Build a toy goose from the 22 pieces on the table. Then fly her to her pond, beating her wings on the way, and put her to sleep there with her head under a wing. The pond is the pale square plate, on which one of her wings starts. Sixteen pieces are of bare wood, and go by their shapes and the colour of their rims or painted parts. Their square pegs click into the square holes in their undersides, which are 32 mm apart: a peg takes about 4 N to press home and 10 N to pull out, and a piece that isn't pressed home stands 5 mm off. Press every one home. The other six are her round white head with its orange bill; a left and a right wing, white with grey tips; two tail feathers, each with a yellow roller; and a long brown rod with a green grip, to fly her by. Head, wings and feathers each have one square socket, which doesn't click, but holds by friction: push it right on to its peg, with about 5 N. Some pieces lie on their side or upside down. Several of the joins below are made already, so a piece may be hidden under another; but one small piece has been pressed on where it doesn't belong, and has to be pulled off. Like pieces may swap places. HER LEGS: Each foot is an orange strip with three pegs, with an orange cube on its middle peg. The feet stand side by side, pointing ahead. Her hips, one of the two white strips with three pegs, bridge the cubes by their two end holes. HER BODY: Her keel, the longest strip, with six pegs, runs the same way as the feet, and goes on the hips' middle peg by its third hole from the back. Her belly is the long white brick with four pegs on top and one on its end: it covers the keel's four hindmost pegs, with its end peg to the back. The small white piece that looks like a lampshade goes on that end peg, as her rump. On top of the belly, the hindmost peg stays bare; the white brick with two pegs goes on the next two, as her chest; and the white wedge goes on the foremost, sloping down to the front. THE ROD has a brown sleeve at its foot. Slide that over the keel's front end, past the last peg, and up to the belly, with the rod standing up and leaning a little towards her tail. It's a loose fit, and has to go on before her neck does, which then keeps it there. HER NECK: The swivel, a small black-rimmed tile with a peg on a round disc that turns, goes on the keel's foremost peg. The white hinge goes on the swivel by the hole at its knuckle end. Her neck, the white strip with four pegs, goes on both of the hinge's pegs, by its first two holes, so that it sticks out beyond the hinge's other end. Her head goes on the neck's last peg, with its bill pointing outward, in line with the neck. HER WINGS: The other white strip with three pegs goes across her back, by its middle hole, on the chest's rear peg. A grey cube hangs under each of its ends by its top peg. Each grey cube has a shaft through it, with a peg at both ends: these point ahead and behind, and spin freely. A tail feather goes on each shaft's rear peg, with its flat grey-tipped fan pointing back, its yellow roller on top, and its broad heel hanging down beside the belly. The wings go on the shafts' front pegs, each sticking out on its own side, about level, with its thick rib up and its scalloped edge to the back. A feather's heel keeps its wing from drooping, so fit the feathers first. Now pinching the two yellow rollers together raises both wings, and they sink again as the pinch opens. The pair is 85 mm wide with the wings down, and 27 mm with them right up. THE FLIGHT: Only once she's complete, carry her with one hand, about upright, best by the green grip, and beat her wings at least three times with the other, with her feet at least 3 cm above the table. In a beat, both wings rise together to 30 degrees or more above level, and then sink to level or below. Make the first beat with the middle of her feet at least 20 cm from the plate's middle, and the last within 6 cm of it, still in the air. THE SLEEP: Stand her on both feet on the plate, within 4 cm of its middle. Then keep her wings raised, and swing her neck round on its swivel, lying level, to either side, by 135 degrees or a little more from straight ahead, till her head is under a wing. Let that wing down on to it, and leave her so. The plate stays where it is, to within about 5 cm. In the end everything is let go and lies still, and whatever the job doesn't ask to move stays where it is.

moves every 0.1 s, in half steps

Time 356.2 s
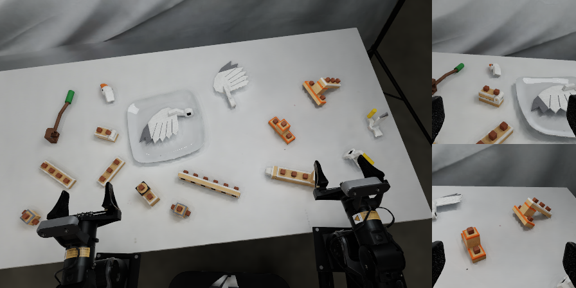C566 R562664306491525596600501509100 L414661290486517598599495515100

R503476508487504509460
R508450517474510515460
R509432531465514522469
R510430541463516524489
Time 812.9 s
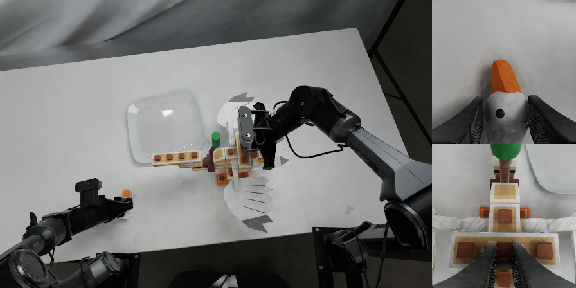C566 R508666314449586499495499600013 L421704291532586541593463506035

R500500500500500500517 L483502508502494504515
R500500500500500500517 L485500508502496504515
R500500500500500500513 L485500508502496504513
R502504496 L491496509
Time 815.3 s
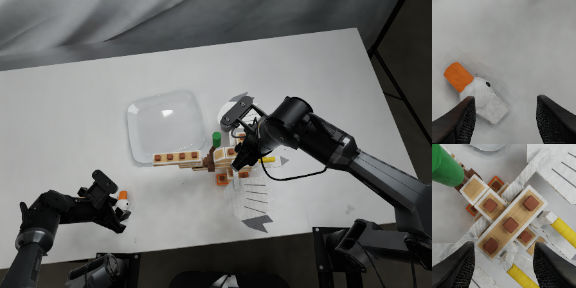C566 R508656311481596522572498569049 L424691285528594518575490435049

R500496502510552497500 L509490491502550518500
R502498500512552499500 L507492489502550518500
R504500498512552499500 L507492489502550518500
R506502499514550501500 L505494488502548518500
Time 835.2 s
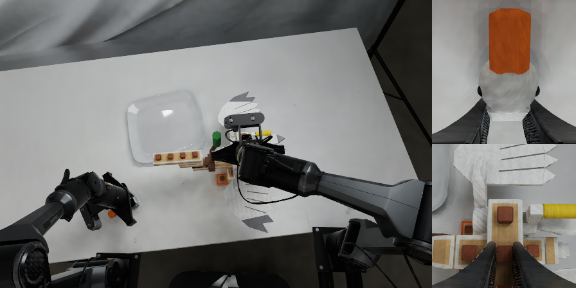C566 R506667317498587549600499505013 L428705290517598508446503584026

L501506508
L499510508
L499508508
L499504508
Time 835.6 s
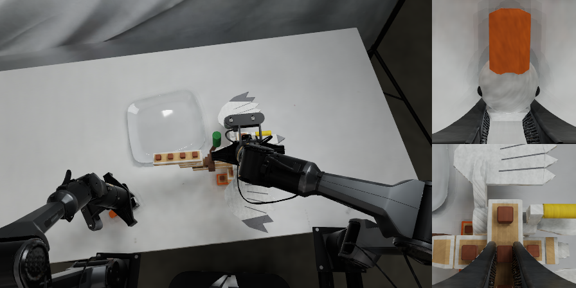C566 R506667317498587549600499505013 L428707291517598509446502584026

L499500506
L499500506
L499500506
L499500506
L499500506
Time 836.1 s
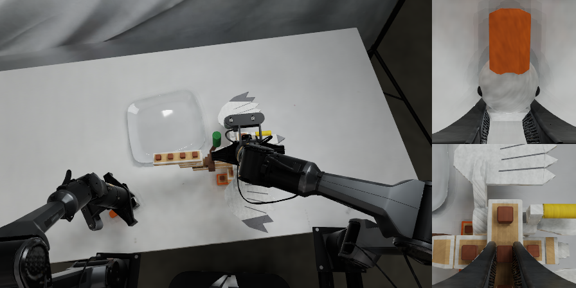C566 R506667317498587549600499505013 L428707291517598509445502584026

L500500504
L500500504
L500500504500498500514
L500500504500498500514
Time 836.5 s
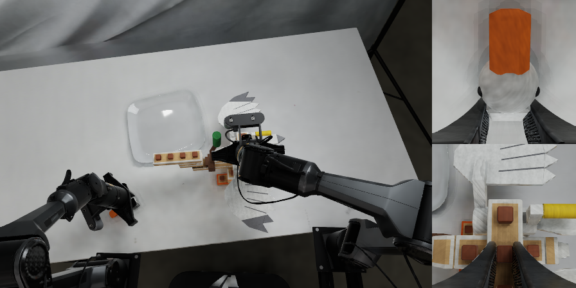C566 R506667317498587549600499505013 L428707291517598509445502583032

L500500504500500500512
L499496506
L500496504
L500498504
L500498504
L492466499
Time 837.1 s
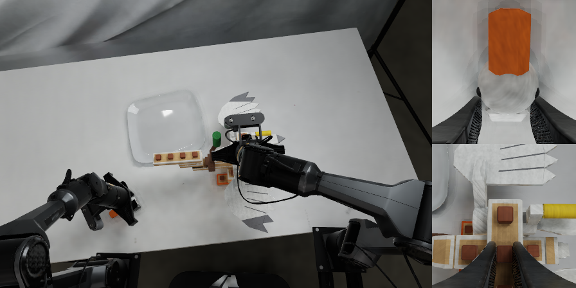C566 R506667317498587549600499505013 L428707291517598509444502583039

L487434495
L483416488502508502512
L484414480500518504512
L492444483499532506506
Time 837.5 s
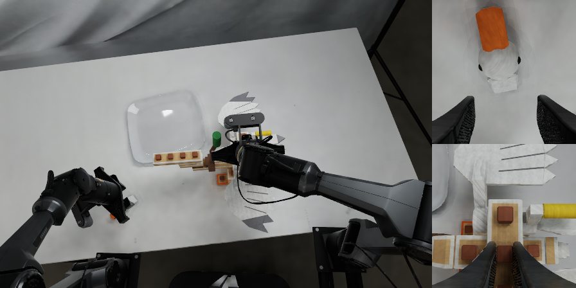C566 R506667317498587549600499505013 L426695291517598511448500585050

L498472486499544508500
L499490490501550508500
L501492492503552508500
L501494494505552509500
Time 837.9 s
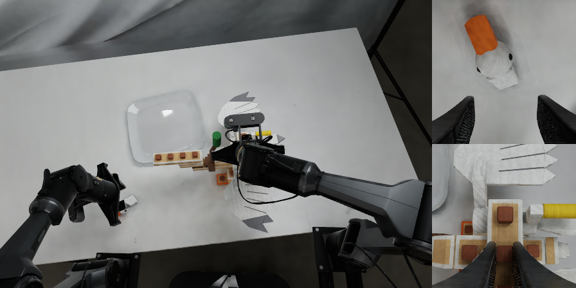C566 R506667317498587549600499505013 L426693291516598508469497595050

L501494494503552508500
L501494494503554508500
L501494494503554506500
L503496494503554506500
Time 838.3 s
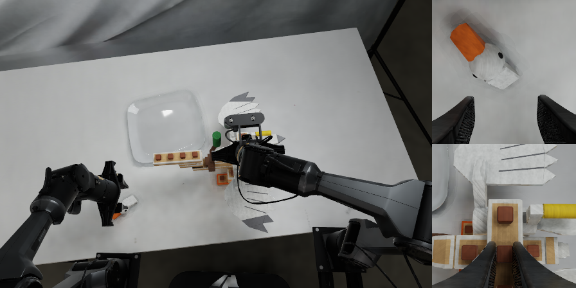C566 R506667317498587549600499505013 L426692291515599507496494600050

L503496494503554506500
L501496494501554508500
L501496494501552508500
L501496494501552508500
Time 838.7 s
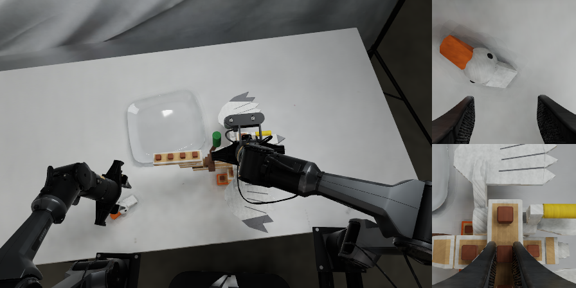C566 R506667317498587549600499505013 L426691291513599506523491597050

L501498494501552508500
L501498494501554506500
L501498494501554506500
L501498494499554506500
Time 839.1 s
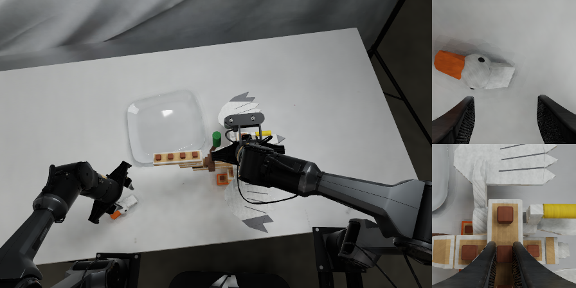C566 R506667317498587549600499505013 L426691291512599505548490587050

L501498494499554508500
L499498494499554508500
L499496494501554508500
L499498494499538506500
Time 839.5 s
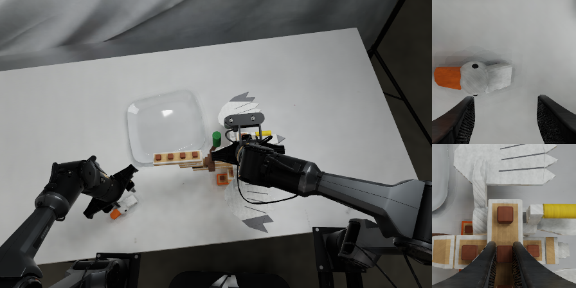C566 R506667317498587549600499505013 L426691291510599503570491571050

L499498494500522504500
L499498494498510502500
L499498494498506502500
L499498494
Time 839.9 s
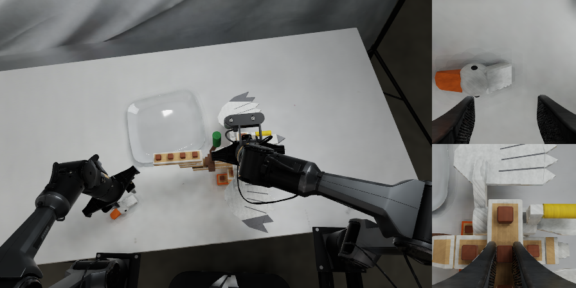C566 R506667317498587549600499505013 L426691291509600502574491567050

L498498496
hold
hold
L500498500500516502500
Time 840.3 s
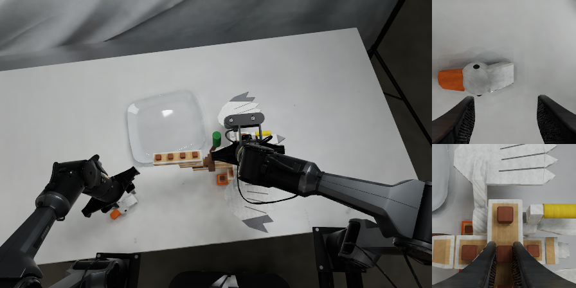C566 R506667317498587549600499505013 L426691291509600501575493565050

L502498500502532502500
L502498500502544504500
L502498500502546504500
L500498502502548504500
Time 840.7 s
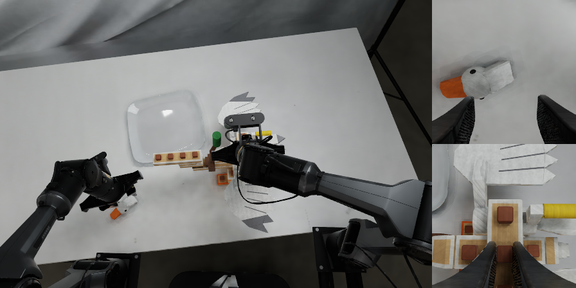C566 R506667317498587549600499505013 L426690291507600501588493547050

L500500502502548504500
L502500500502548504500
L502500500500548504500
L502498500500548504500
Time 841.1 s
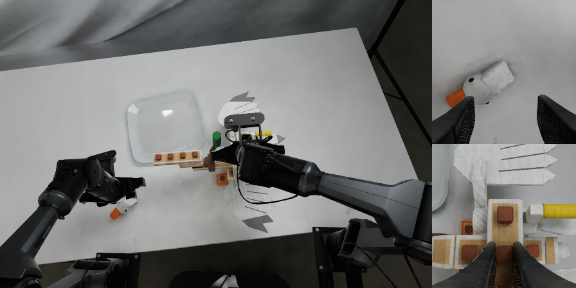C566 R506667317498587549600499505013 L426690292505600500598495521050

L500498502500548504500
L500500500500548504500
L502500500500548504500
L502500500500548504500
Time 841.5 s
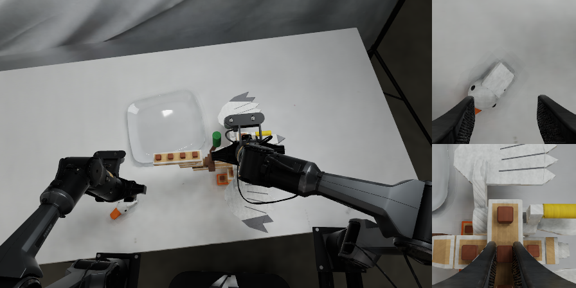C566 R506667317498587549600499505013 L426689292502600500600498494050

L502500502498548504500
L502500502498548504500
L502498502498548502500
L500498500500548502500
